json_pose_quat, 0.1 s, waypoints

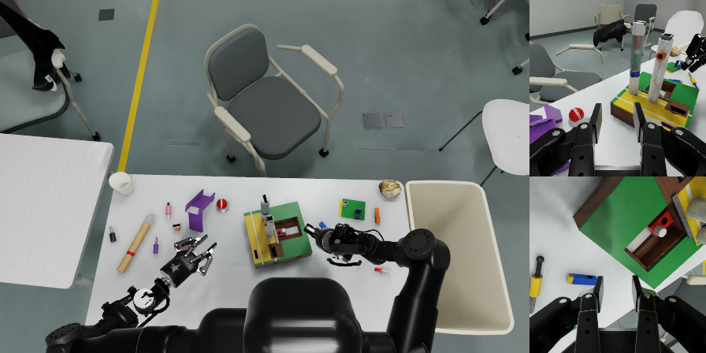R 380 -120 113, 39 23 -89, 38 84 38, 35. L 308 227 201, 76 -60 -26, -62 -78 0, 38. Camera 28 29 1372, 41 3 -91, 6 -100 0
{"right": {"position": [0.380, -0.120, 0.113], "rotation": [0.165, 0.229, 0.946, 0.162], "gripper": 0.035}, "left": {"position": [0.308, 0.227, 0.201], "rotation": [0.199, 0.751, -0.262, 0.573], "gripper": 0.038}}

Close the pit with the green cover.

{"right": {"position": [0.387, -0.150, 0.111], "rotation": [0.135, 0.321, 0.910, 0.223], "gripper": 0.036}, "left": {"rotation": [0.200, 0.748, -0.264, 0.575]}}
